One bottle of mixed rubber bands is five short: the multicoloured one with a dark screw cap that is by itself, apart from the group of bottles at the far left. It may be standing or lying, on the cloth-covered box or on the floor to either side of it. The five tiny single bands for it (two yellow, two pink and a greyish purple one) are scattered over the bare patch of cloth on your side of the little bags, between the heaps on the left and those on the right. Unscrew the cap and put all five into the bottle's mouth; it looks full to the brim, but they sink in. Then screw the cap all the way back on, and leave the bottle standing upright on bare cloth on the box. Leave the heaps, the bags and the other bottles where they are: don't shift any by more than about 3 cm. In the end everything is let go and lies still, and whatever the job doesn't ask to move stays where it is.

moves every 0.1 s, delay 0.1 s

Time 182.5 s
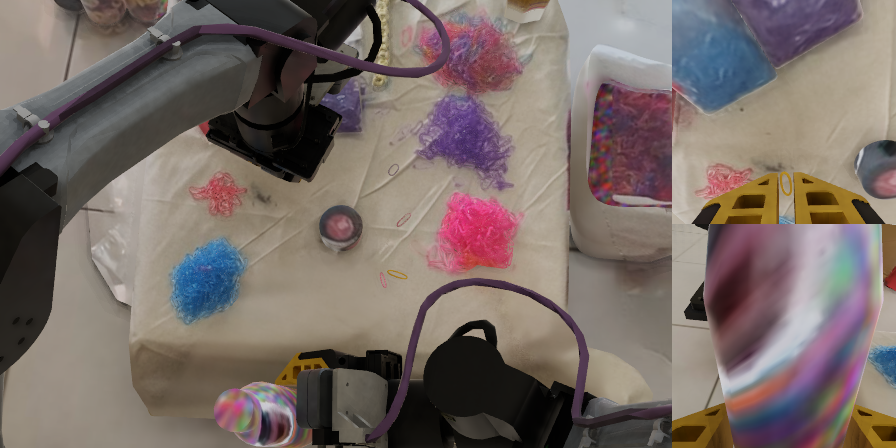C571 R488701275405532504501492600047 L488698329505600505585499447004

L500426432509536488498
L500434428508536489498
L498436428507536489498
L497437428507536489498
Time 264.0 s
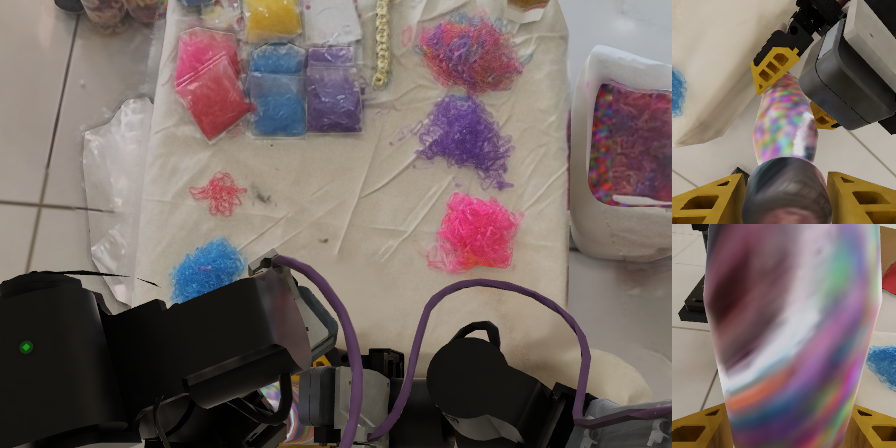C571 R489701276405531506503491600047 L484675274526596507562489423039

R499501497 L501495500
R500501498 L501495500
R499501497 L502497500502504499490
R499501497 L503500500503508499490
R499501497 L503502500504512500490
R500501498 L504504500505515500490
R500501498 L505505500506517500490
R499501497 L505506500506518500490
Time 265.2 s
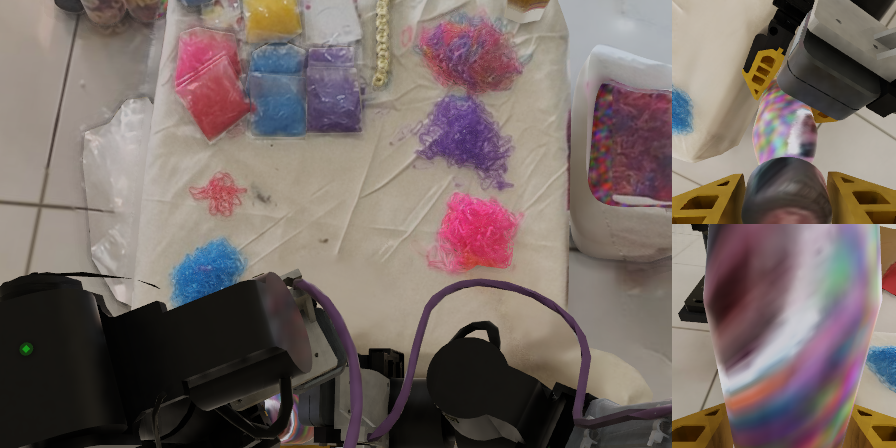C571 R489701276405531506503491600047 L485675274526596507546494412039

R500502497 L504506500503509499490
R499502497 L505506500504514500490
R500502497 L505506499507523501490
R500502497 L505506499510531502490
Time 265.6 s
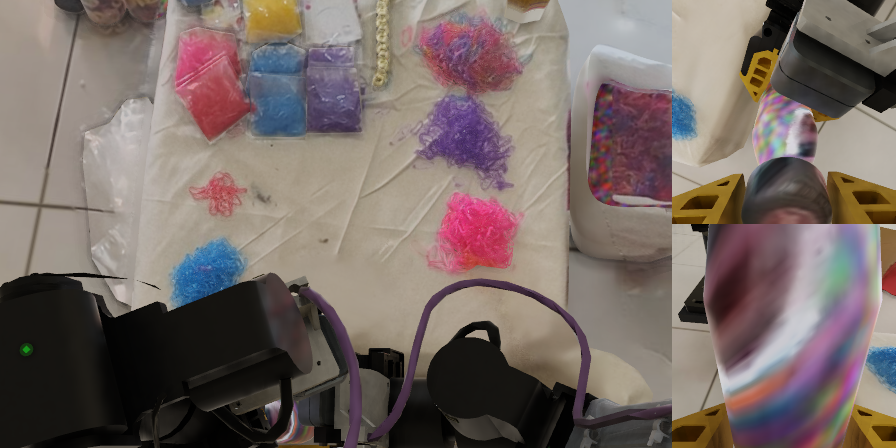C571 R489701276405531506503491600047 L485675274527596507540496408039

R500502497 L504505498514545503490
R500502497 L504505497518557504490
R500503492498495499490 L500500500500500500490
R500503491497495499490 L500500500500500500490
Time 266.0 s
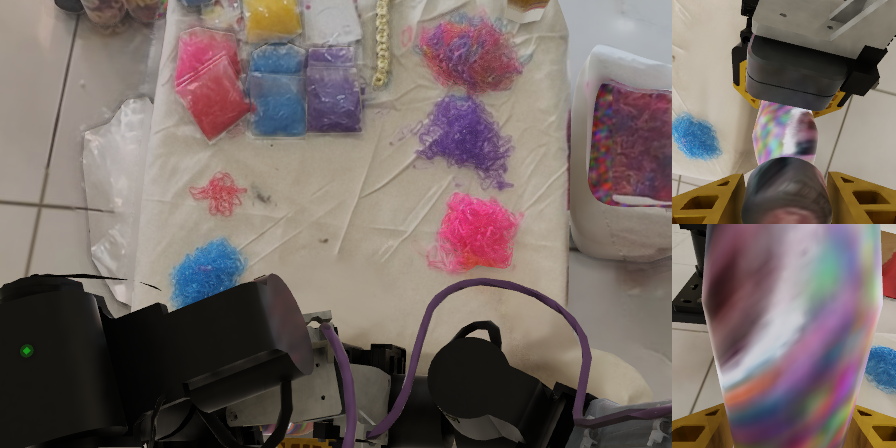C571 R489701277405531509506489599046 L485675274527596510512506401039

R499503492497495499460 L500500500498494499490
R500503495498497499460
R500503496499497498460 L500503501500498500490
R500503496499497498490 L501505502499495500490
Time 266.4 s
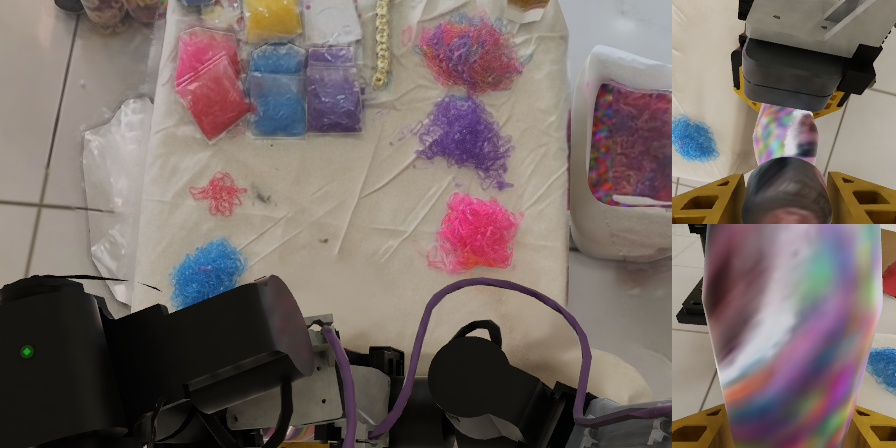C571 R489700276405530506504491600046 L485675274527596508517504402039

R500503496 L501507502499492500490
R500503497 L502509502498491499490
R500503497 L502510502498490499490
R500503497 L502511503498489499490
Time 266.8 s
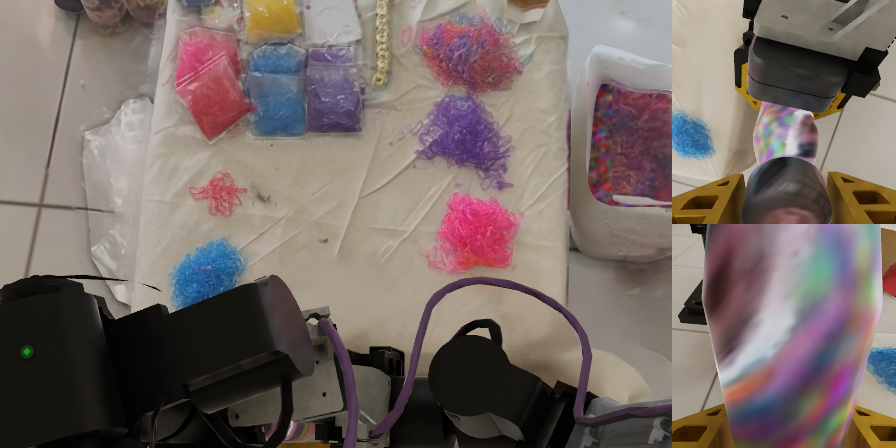C571 R489701276405530505503492600046 L485675274527596508523502403039

R499503497 L502510502498491500490
R500503497 L502509503499494500490
R499503498 L501509503500496500490
R500503498 L501509502
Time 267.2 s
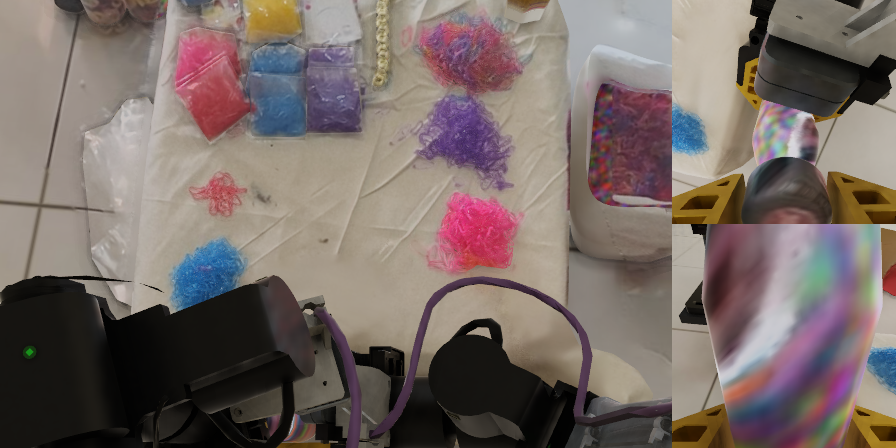C571 R489701276405530505503492600046 L485675274527596508529500404039

R500503498 L502509502502504501490
R500503498 L502509502504510502490
R500503497 L502509501507520503490
R500503497 L502509501509529504490
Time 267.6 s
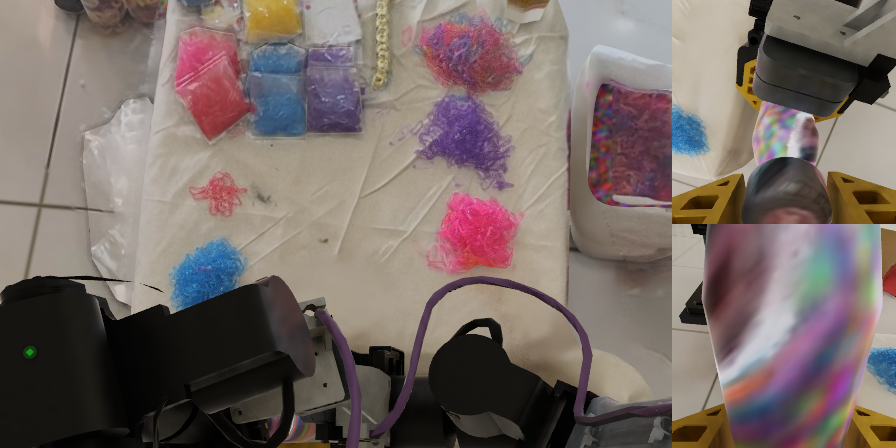C571 R489700276405530505503492600046 L485675274527596508526501403039

R500503497 L501508500514544506490
R499503497 L501508499517556507490
R499503497 L500508499520564508490
R500503498 L499507499522569508490
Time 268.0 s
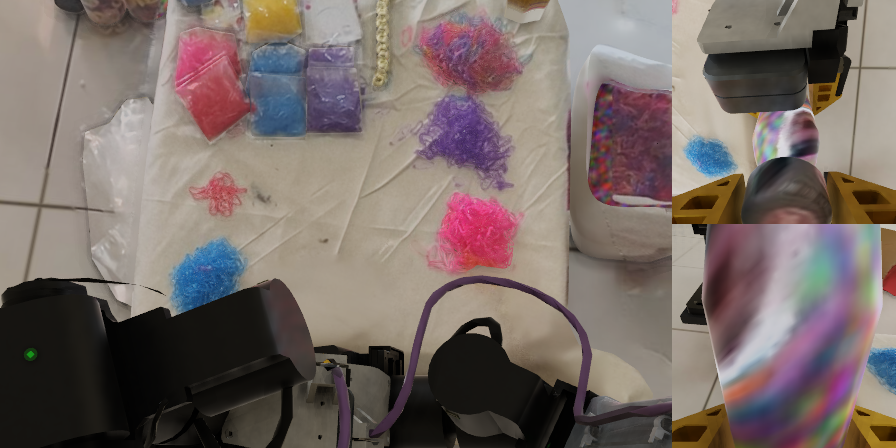C571 R489700276405530505502492600046 L485675273527596508479514403039

R500503498 L499507499519560507490
R500503499 L499506500516550506490
R500503499 L499506500514541504490
R500502499 L499505500512536504490
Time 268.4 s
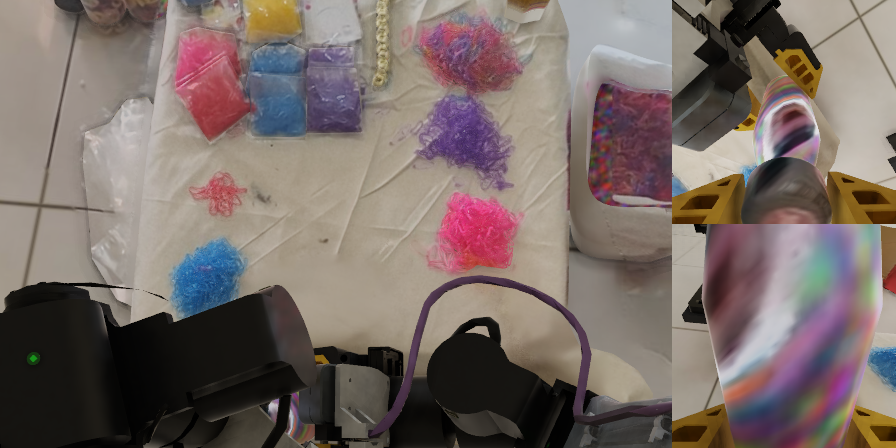C571 R489701276405531504502492600046 L485676273527596508438523425039

R500502499 L500505501511532503490
L500505501510529502490
L500505501510527502490
R500501499 L500505501510527502490
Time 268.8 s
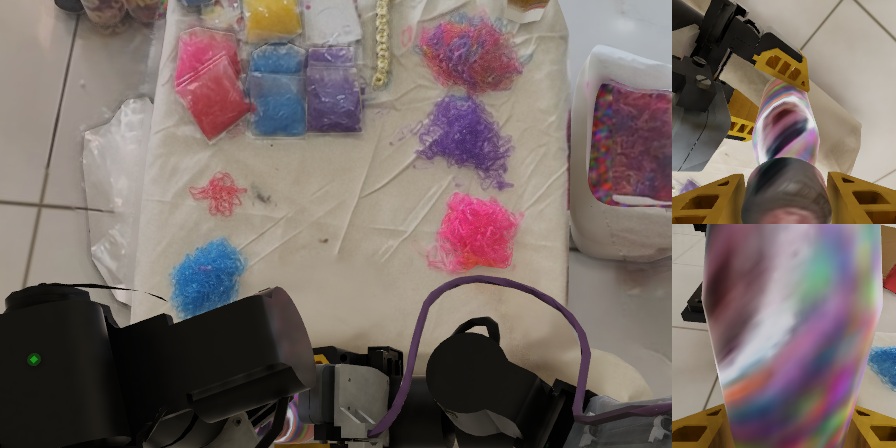C571 R489701276405531504502492600046 L484676272526596507420526445039

R500502498 L499505501510526502490
R500502498 L499505500510528502490
R500502496 L500500500500500500490
R500501494 L500500500500500500490
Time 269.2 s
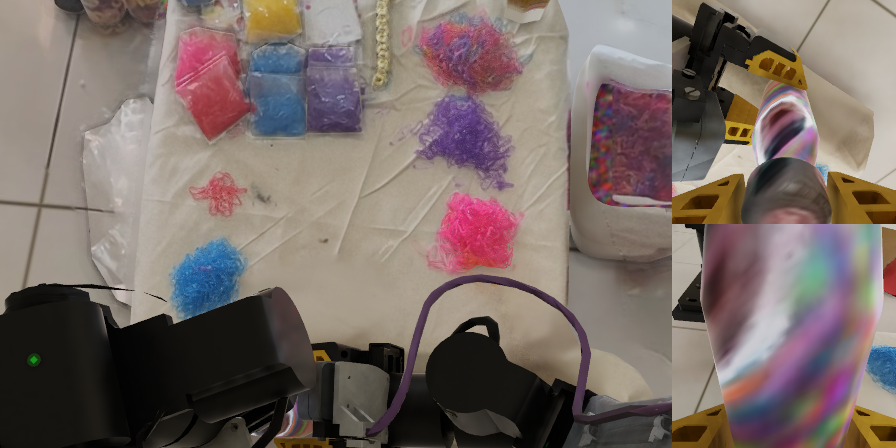C571 R489701277405531507504490599045 L484676273526596509415528455039

R500501493498497500490
R500501494498498500490
R500501494498498500490
R500501494498498500540
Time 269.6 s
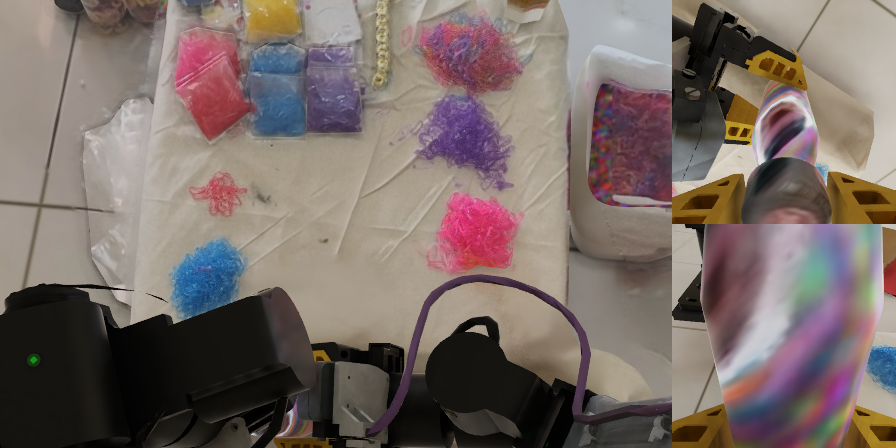C571 R489701277405531507504490599045 L484676273526596509415527455039

R500501494499497500540
R500501495499498500540
R501502500499501499511
R501502503500502499506
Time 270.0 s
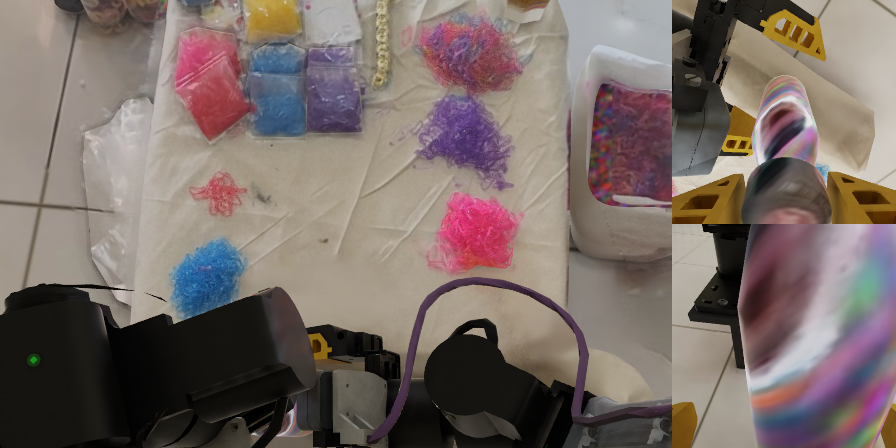C571 R488701274405531502499491600089 L485676273527596509415528455039

R501502504500503499500
R501502505500503499500
R501502505500504499500
R501502505500504499500
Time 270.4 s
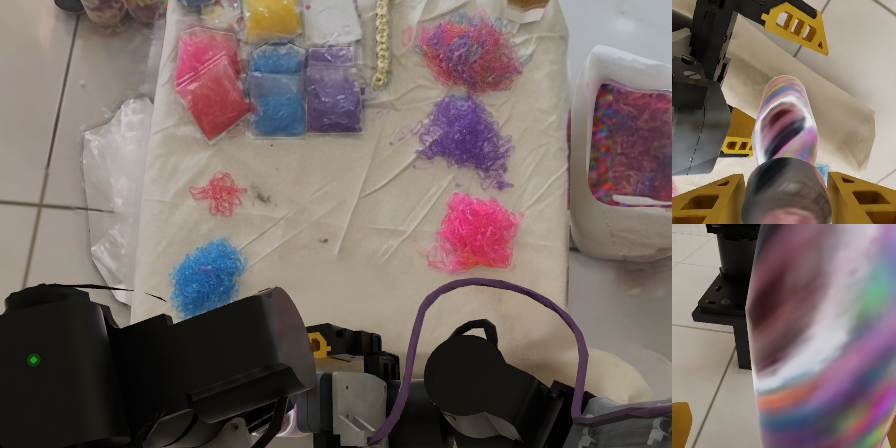C571 R488701274405531501498492600092 L485676273527596509415528456039

R501502506500504499500
R502502506500504499500
R502502506500504499500
R502503506500504499500
R507498506500504499500
R513494507500504499500
R525487506500504499500
R536485505500504497500
R543488505499504495500
R543492504498503494500
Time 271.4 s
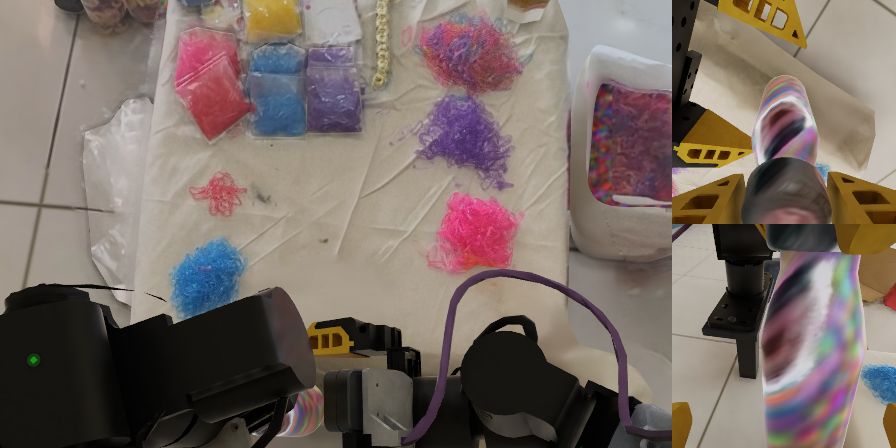C571 R493691274403525501499490599092 L485676273527596509415528456039

R536505502497503492500 L500499503499496500490
R529515500496502490500 L501498507498493500490
R519524499495502489500 L502495517496483501490
R514524501496503490500 L504492525494474502490
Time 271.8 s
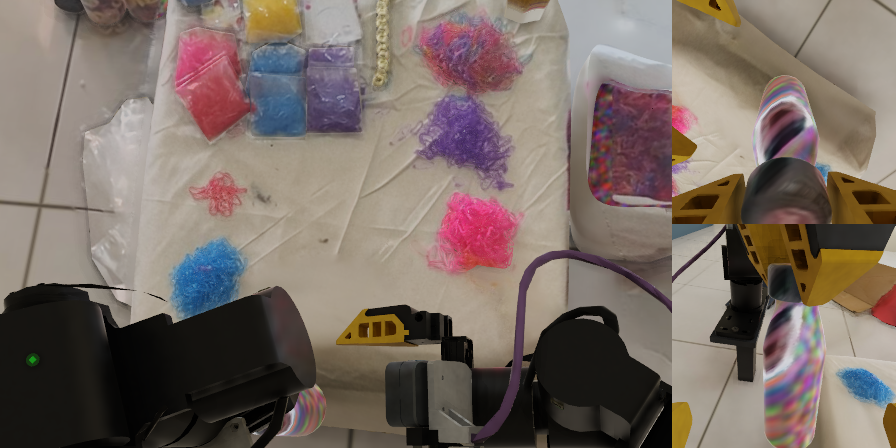C571 R502684274403524502499489599092 L485675274528596510416529453039

R510523502497503491500 L503493531492466503490
R509519504498504493500 L500495531491463504490
R508515505499504494500 L497498531489462505490
R508514505499504495500 L496499531489461506490
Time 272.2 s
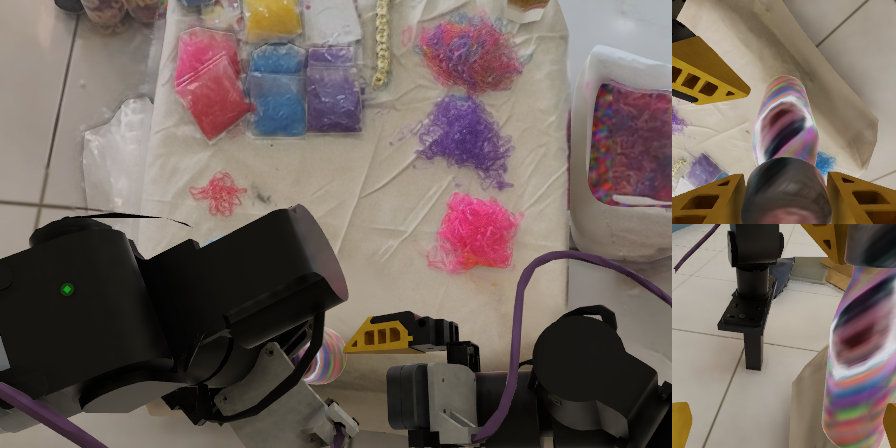C571 R503686273404527500497491600092 L490671284526596513433527431039

R507513506499504496500 L496503531488460506490
R507511506500505496500 L496505529488460505490
R507511506500505496500 L495508529488460505490
R507512506500505496500 L495509529488460505490
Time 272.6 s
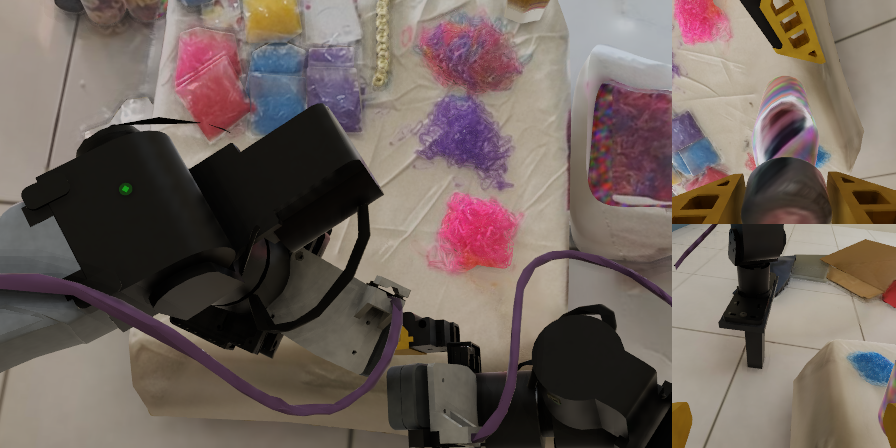C571 R503687273404528500497492600092 L492670295519597513462520410039

R506512506500505496500 L496512527488461506490
R506512506500505496500 L496515525488462506490
R506512506500505496500 L495521515488473508490
R506512506499505496500 L493525507489482509490
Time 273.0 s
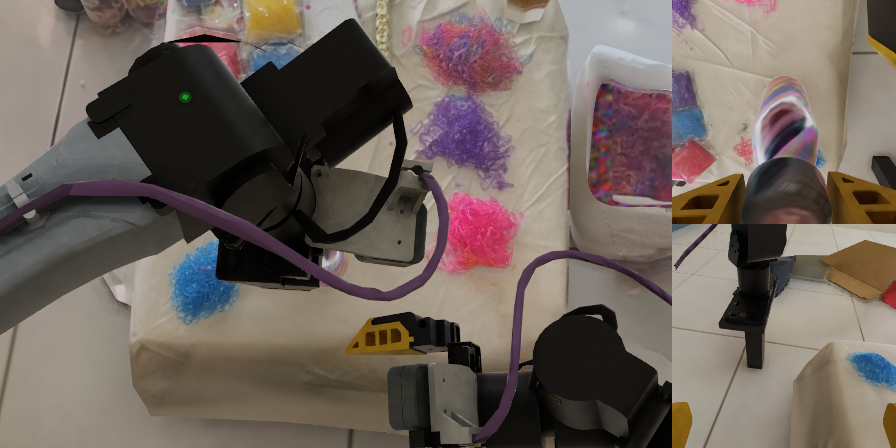C571 R503686273404528500497491600092 L495672305513599511495512401039

R506512506500505496500 L493525500489490510490
R507512506500505496500 L493523498490493510490
R506512506500505496500 L492520498491494508490
R506512506500505496500 L492517497492495507490
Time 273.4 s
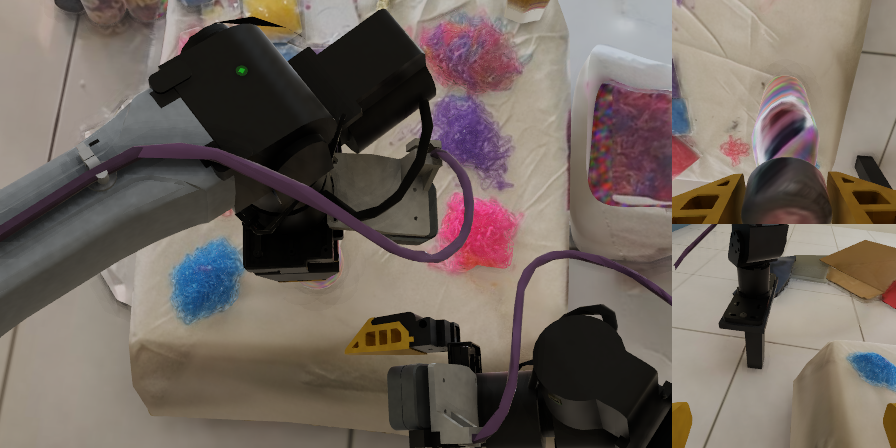C571 R503686273404528500497491600092 L495678307506600506503506400039

R506512506500505496500 L491516497492496507490
R506512506500505496500 L491518497492496508490
R506512506500505496500 L491515497493496507490
R506511506500505496500 L491511497494496506490
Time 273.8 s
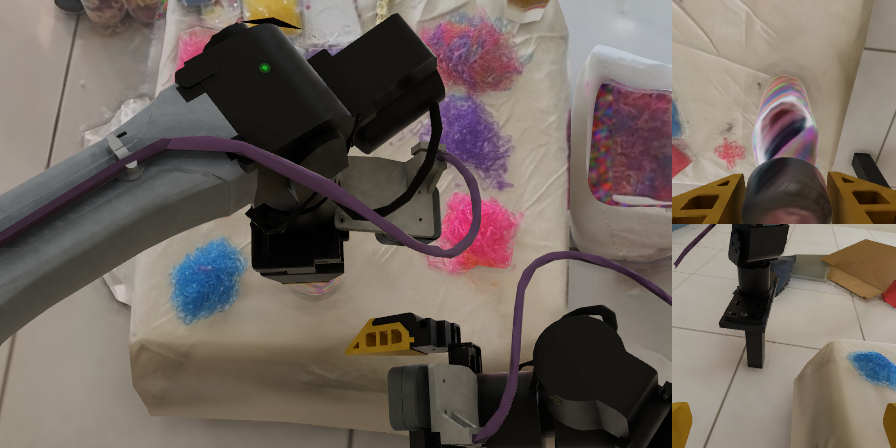C571 R503687273404528500497492600092 L496682308503600504503504400039

R505509506500504497500 L491507496494496505490
R503505506500504498500 L490507496494496505490
R502503506500503499500 L490507496494496505490
R502502505 L490507496494496505490
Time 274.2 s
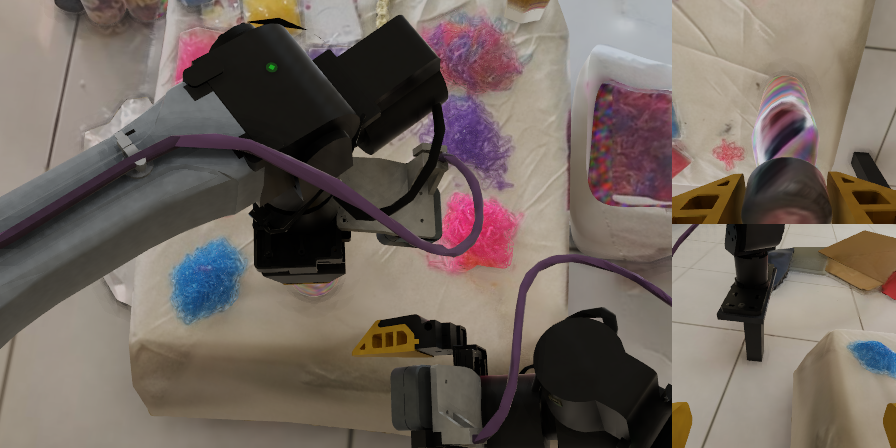C571 R504689273405530501499492600092 L496682308502600503503503400039

R502502505 L490507496494496505490
R501502504 L490507496494496505490
R501502503 L491507496495496504490
R501502503 L492507495496497504490
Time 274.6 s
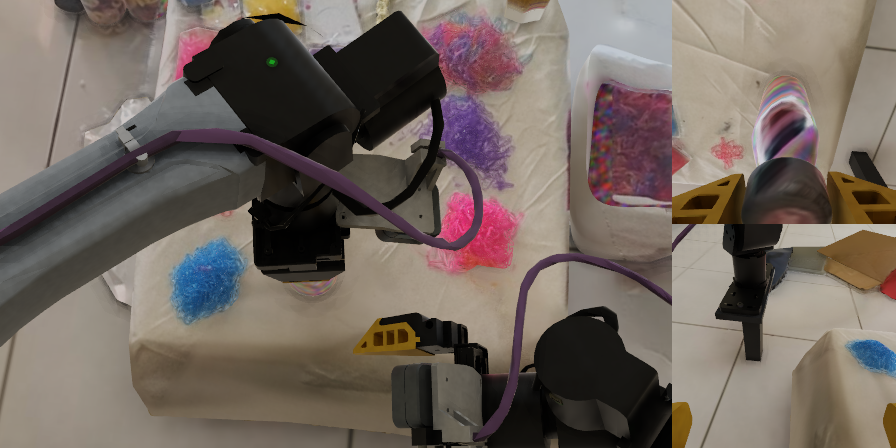C571 R505689273405531501499492600092 L495682308502600502505502400039

R501502503 L493506495496499504490
R501502503 L493506494496499504490
R501502503 L493506494496499504490
R501502503 L493506494496500504490
R501502503 L493506494496500504490
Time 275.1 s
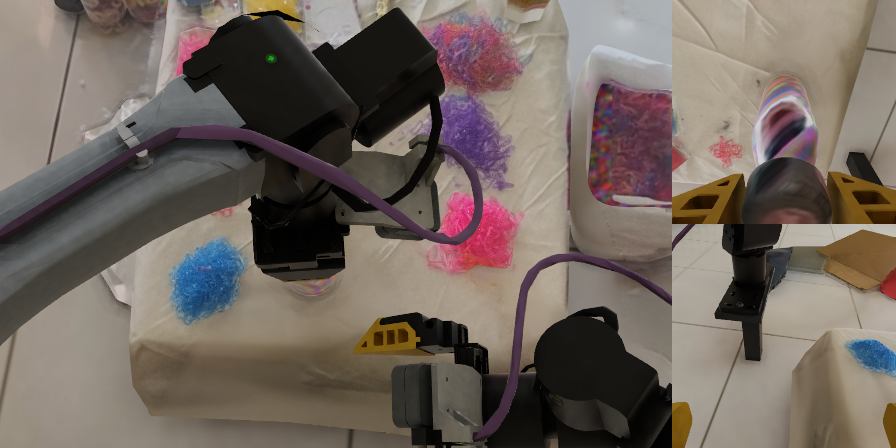C571 R505689274405531502499492600092 L495682308502600502506502400039

R501501502 L493506494496500504490
L493506494496500504490
L493506494496500504490
L493506494496500504490
L493506494497500504540
L493506494497500504540
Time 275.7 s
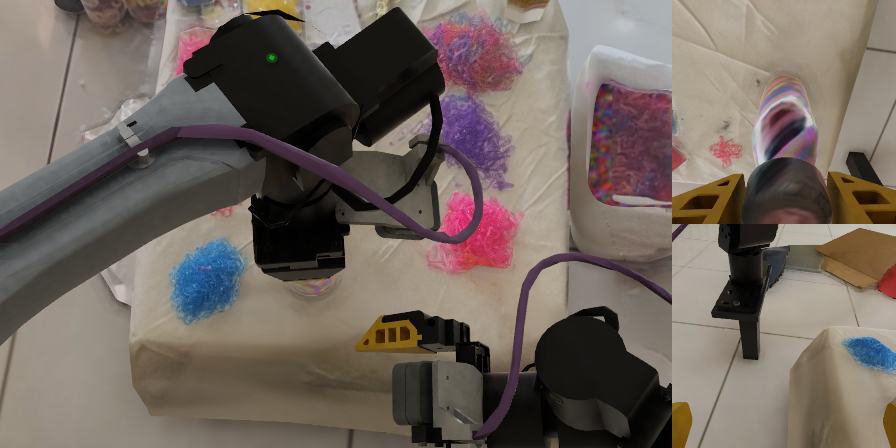C571 R505689274405531503501492600092 L495682308501600502506502400042

L494505495497500503535
hold
L502499502
L504499502502500497500
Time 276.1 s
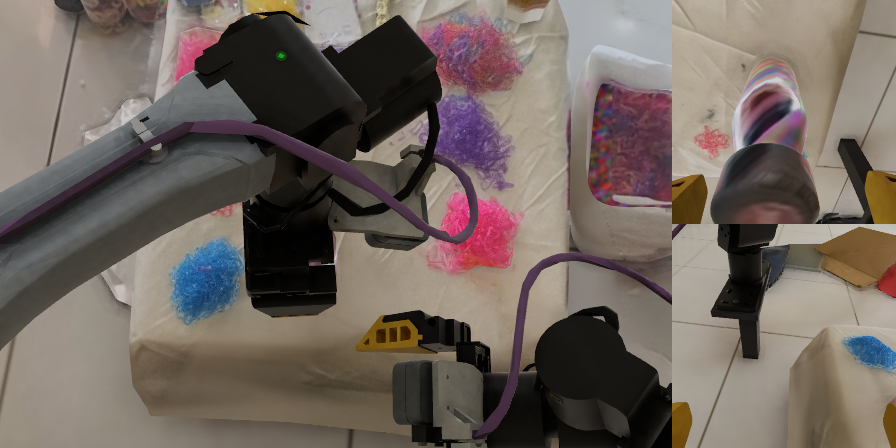C571 R505690274405531503501492600092 L492684306495600497507497400079

L505499502502500497500
L505499502503500497500
L506499503503500497500
L506499503503500497500
L506493503504500495500
L506486503505501494500
L506473503508501491500
L505460503510501487500
L501449499516502481500
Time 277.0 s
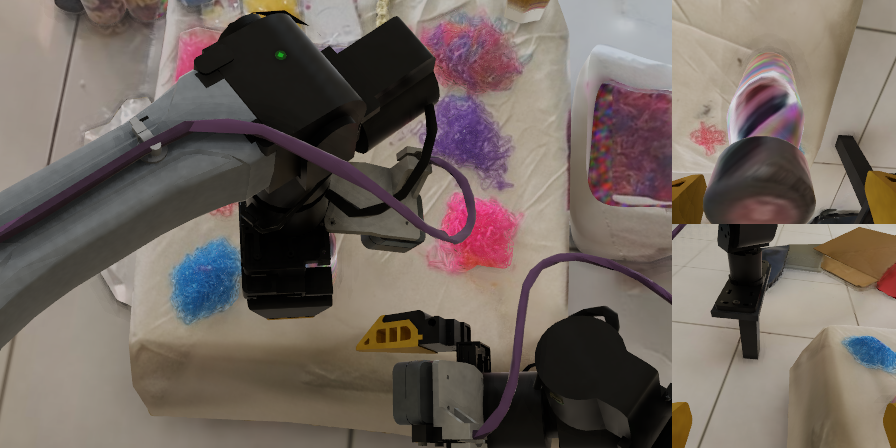C571 R505689274405531503501492600092 L491683306494600496507496400079

L496440495520503476500
L490441489522503474500
L489450489522504474500
L496464495519504478500
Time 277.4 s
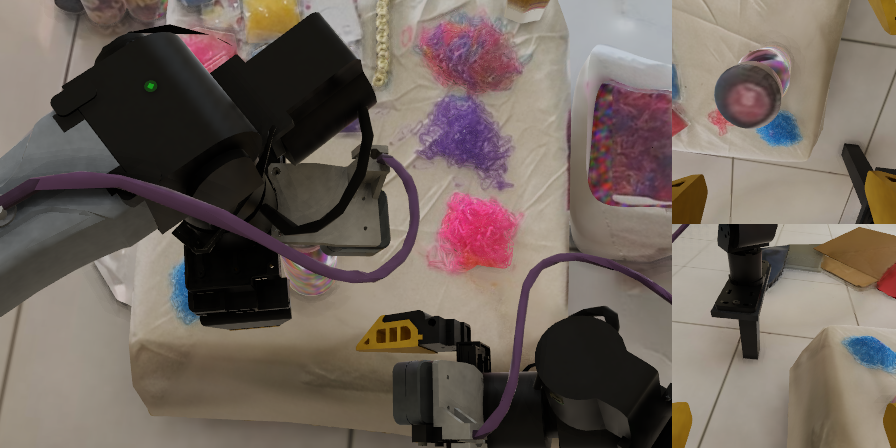C571 R505689274405531503501492600092 L485669301509599508507507400079

L504473501517504481500
L511480508513504485500
L514485510511503488500
L515486511510503489500
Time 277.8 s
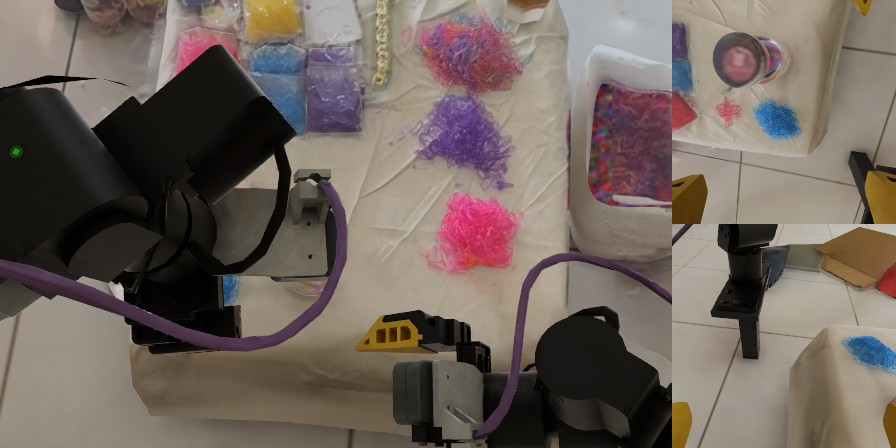C571 R505689274405531503501492600092 L481665298518597514507513401079

L515486510510503489500
L514486510510503489500
L514486510510503489500
L514486509510503489500
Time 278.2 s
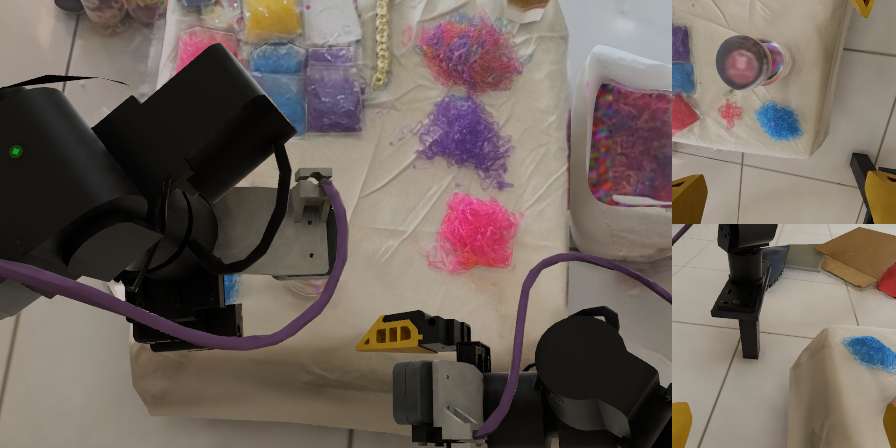C571 R505689274405531503501492600092 L481665298518597515506514401079

L513486509509502489500
L513486509509502489500
L513486509509502489500
L513486509509502489500
L513486509509502489500
L513486509509502489500
L513486508509502490500
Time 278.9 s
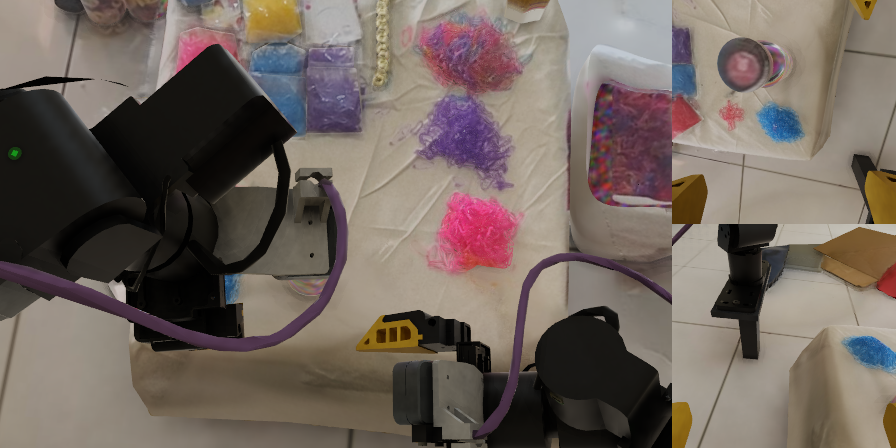C571 R505689274405531503501492600092 L482664298520597516506515401079

L512488508507502492500
L510492507505501494500
L510495506504501496500
L509496506504501496500
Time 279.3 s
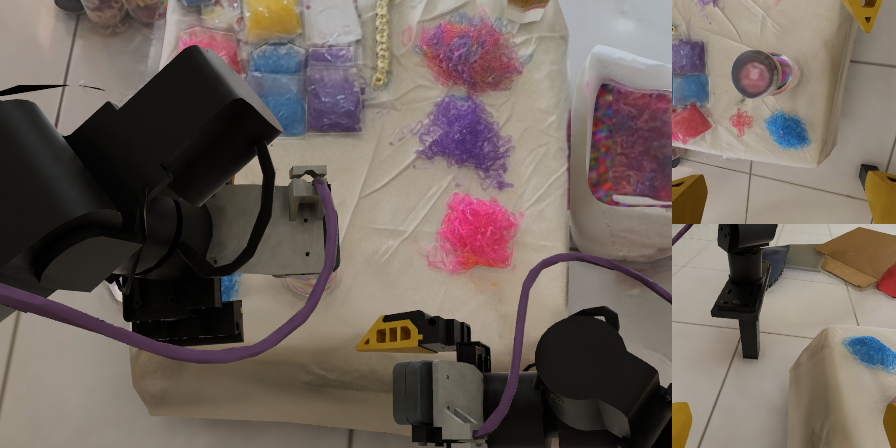C571 R505689274405531503501492600092 L482662299524595519506518402079

L509496506504501496500
L509496506504501496500
L508496506504501496500
L508496505503501496500
